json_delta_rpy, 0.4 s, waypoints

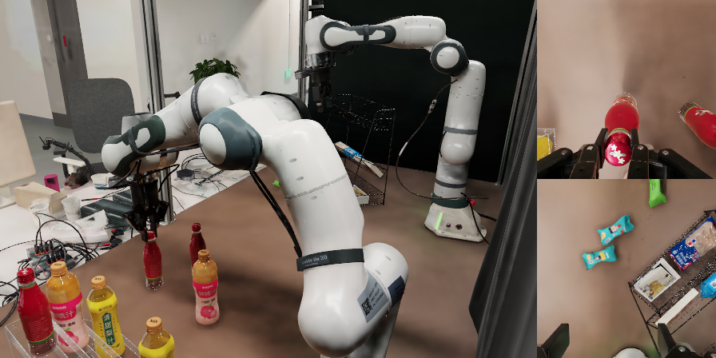R 499 -444 443, -17 -5 -98, 6 -100 4, 88. L 667 380 200, 0 1 -100, -15 -99 -1, 27. Camera -169 1082 762, 49 -80 -35, -85 -53 0

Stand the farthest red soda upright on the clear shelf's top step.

{"left": {"position": {"x": -85.0, "y": 94.4, "z": 124.0}, "rotation": {"roll": -0.6, "pitch": 0.3, "yaw": 0.0}, "grip": 0.00}}
